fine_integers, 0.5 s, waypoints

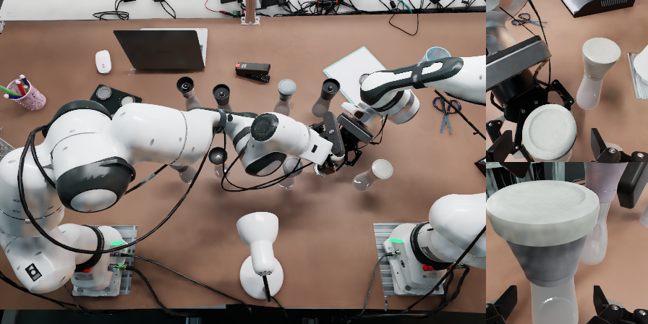R 277 -253 68, -62 59 -52, 69 72 1, 89. L 272 -245 182, 9 -66 -75, -99 -14 0, 89. Camera -44 18 1044, 32 2 -95, -1 -100 -2
27664,-25300,6767,-7963,-19974,-4566,8870,27218,-24539,18220,19334,-16871,7423,8854

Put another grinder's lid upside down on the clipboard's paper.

27688,-25298,6794,-7980,-19895,-4622,1127,27621,-25838,17318,19232,-16812,7445,8858
